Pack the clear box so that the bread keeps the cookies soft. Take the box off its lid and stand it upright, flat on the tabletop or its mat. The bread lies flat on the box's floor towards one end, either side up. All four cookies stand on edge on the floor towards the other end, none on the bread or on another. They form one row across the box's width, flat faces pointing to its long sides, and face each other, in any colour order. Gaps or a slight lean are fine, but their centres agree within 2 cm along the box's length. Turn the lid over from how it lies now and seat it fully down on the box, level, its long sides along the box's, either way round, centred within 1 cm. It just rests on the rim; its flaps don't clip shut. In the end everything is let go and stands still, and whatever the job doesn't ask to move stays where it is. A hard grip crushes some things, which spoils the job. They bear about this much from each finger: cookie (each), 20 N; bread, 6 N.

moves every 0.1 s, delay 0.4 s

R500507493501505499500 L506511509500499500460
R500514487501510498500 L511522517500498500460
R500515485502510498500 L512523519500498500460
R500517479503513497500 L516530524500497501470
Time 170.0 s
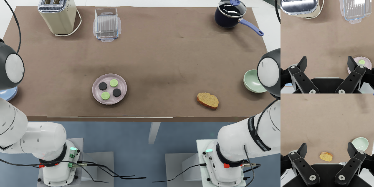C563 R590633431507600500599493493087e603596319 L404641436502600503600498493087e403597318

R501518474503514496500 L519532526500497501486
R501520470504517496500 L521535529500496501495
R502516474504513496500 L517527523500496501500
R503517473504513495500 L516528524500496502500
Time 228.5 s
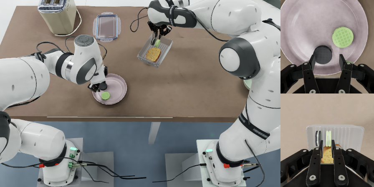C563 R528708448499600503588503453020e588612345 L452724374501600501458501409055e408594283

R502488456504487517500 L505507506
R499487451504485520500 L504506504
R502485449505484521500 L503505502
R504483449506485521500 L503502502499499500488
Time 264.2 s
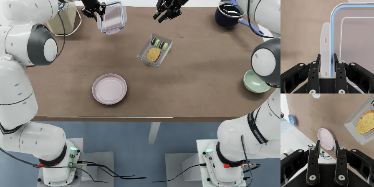C563 R521660429431568475568573512033e603601332 L446702469521598508597479513030e410614348

R488480510501492516500 L524482447501490489490
R490483510501493514500 L517485454500491491490
R492487511501495511500 L517485452500491491490
R493491512501497509500 L518484452501491491490
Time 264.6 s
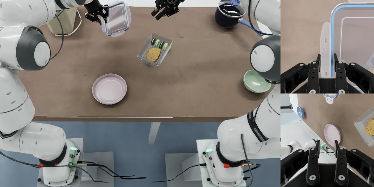C563 R518655428428562470560578517033e604603335 L452699461527596510595471516030e410608341

R494493512501499508500 L522483449501490489490
R495494511501499507500 L516486455501491492490
R495494511502499507500 L516485453501492492490
R497496510501499506500 L517484453501491491490
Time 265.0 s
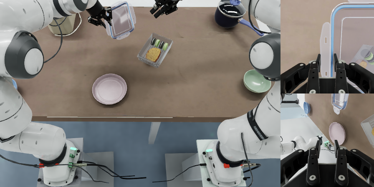C563 R517652427425557465554582519033e605604338 L459695452535593512591463519030e410602332

R498498508501499504500 L522483450501491489490
R499499505 L516487456501492491490
L516487455502492492490
L516486454502492491490
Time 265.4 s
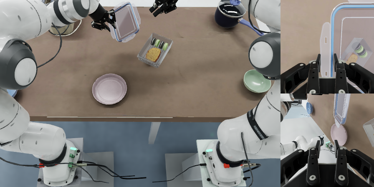C563 R516650429423554465550584521033e605605339 L467690442543589516586455523030e410598321

R499499498 L520484451502492490490
R499500497 L514487457502493492490
R499500498 L512487457502493492490
R500501498 L510488460502493492490
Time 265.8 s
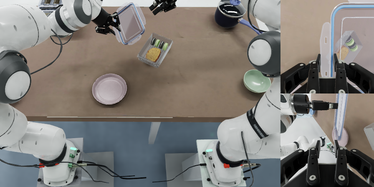C563 R516650431422552465547586521033e605607341 L475687433549585519581447527030e410596312

R501501498 L510489462502493492490
R501501498 L504492469502495494490
R501501498 L498495477502496496490
R501501498 L494497484501497498490
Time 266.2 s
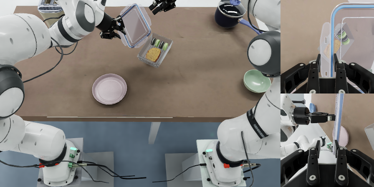C563 R515650430422552465547586522033e605607341 L482683424555581522575441529030e410594304

R501501499 L493498488501497498490
R501501499 L494499489500497498490
R501501499 L494499489500497498490
R501502499 L494499489
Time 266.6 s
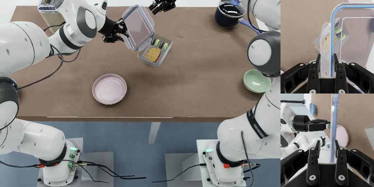C563 R515650430422552465547586522033e605607341 L485681419557579524573438530030e409594298

R496506497 L495498491
R492509495 L497497494
R491509496 L499498497
R490509497
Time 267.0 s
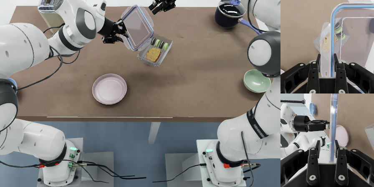C563 R515650430422552465547586522033e605606341 L484681418557578525572438531030e409594297

R491507498 L501501502
R491506499 L502502503
R493504500 L502502503
R493504500 L502502503
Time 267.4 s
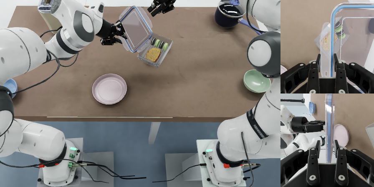C563 R514651428423552464548585522033e605606341 L483680415557578526571437532030e408594293

R492504500 L502502503
R491505500 L502502503
R492504500 L502502503
R494502501 L502502503
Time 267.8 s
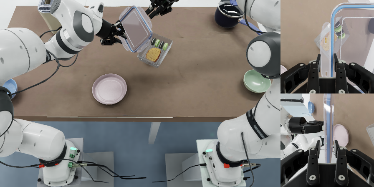C563 R512653427423553464548585521033e604606340 L483680415557577526571437532030e408594293

R496501502 L502501503
R497500502 L502501503
R497499502 L502499503
R497499502 L502498503
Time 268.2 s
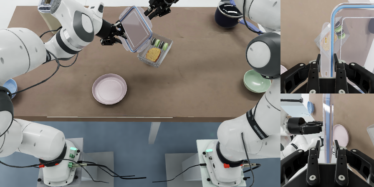C563 R510655427423553464549585521033e603606340 L483680415557578526571437532030e408594293

R498499502 L502498503
R498499501 L501499502
hold
hold
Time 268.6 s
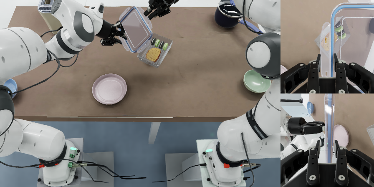C563 R510655427423553465549585521033e603606340 L483681416557578526571437532030e408594294

hold
hold
hold
hold
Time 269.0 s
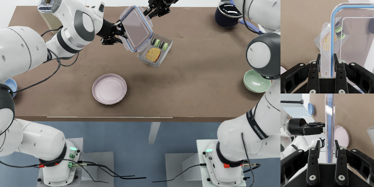C563 R509655427422553465548585521033e603606340 L483681416558578526571437532030e408594295

hold
R501500500500501500466
R501500500500500500466
R501500500499500500468
R500500499500500500485
hold
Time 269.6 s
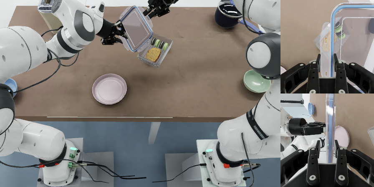C563 R509655427422553465548585522032e603606340 L483681416558578526571437532030e408594295

hold
L499500499500500500515
L500500499500500500515
L491489496500500500515
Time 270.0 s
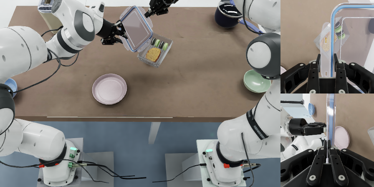C563 R509654427422552465548585521003e603605340 L483681416558578526571437532030e408594295

L483478492500500500511
L471471489
L461466484
L456468481
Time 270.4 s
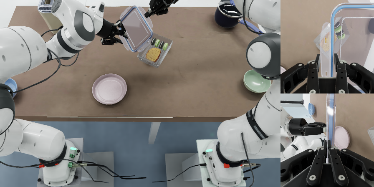C563 R509655427422552465548585521003e603605340 L483681416558577526571437532045e408594294

L451475481
L448484480
L448492481
R500500501486509495496 L446496481
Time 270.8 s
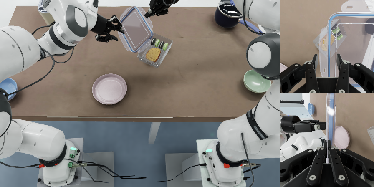C563 R509655427422553465548585521004e603605339 L476672417559576527569435531045e406594289

R500500501473518489496 L446497481
R500500501464524485496 L448497481
R500500501460527482496 L448496481
R499500501457529481496 L448496481
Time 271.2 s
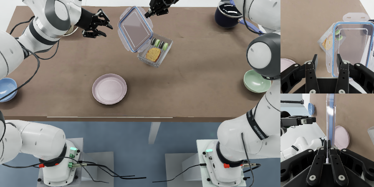C563 R509655427422553465548585521004e603605339 L465667415559576527569435531045e404594283

R498500500458529481496 L450496480
R498500499451533479496 L451496480
R498499499445537476496 L453496481
R498500499443539475496 L467498482
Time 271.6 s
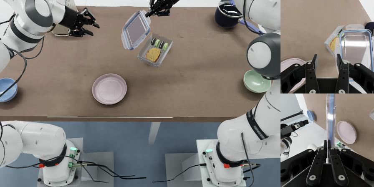C563 R510655428422552466561575475004e603605339 L448664415559576527569435531045e402595279

R498500498456529480496 L480499484
R498500498454531480496 L492500485
R498500498451533478496 L497502486
R499500498460527482496 L497502486
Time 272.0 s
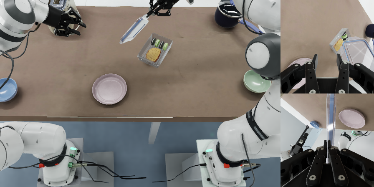C563 R510655428422552466556535425004e603605339 L435662413559576527569435532045e401595277

R499500498457529481496 L497502486
R498500498453532479496 L497501488
R498500498461526483496 L497501490
R498500498457529481496 L498501493
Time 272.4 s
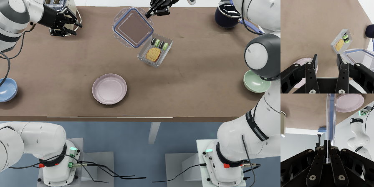C563 R510655428422553466535492407004e602605338 L433662413559576527569435531045e401596276

R498500498452532479496 L499501496
R498501498460526482496
R498500498456529481496
R503507497467525488496 L501500502
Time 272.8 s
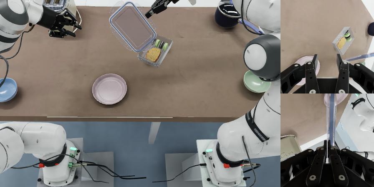C563 R510655428422553466503450413004e601604338 L433662410558577526571437530045e401596274

R509513496476523495496 L501500503
R517523495485522501496 L501500503
R523530493489523504496 L501500503
R528534490491525505496 L501500503
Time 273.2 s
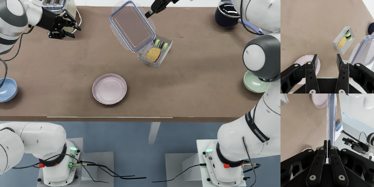C563 R510655428422553466471422444004e601604337 L433663409558577526571437531045e401596273

R530534488493525506496 L501500503
R530534487494524507496 L500500503
R529533487495524507496 L500500503
R528532488495523507496 L500500503
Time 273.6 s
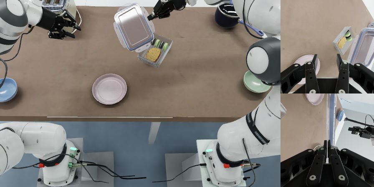C563 R515663429414546479462413468004e602601331 L433663409558577526571437532045e401596273

R527531489495523507496 L500500503
R527530489494523507496 L500500503
R526528490495523508496 L500500503
R526527491495522508496 L500500503
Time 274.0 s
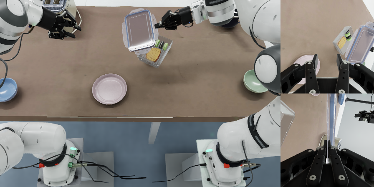C563 R522673428408538497463409481004e602597322 L433663409558577526571437532045e401596273

R526527492495522509496 L500500503
R525528493495521509496 L500500503
R522528494496520508496 L500500502
R515518496497514506496 L500501502
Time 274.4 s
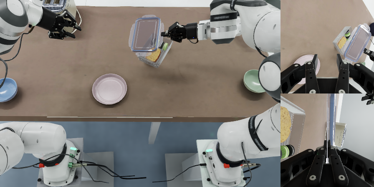C563 R531684426407532519467406496004e602595316 L433663409558577526571437532045e401596273

R508516497498509505496
R504512500499506504496
R501512503500505504496
R499511504500503503496
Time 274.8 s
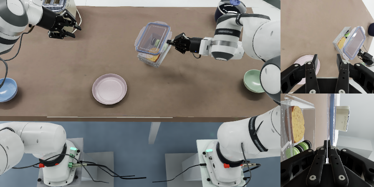C563 R539695424412526539475404508004e603594314 L433662409558577526571437532045e401596273

R497511505500501503496
R495511507
R494510508
R494509508501499503496
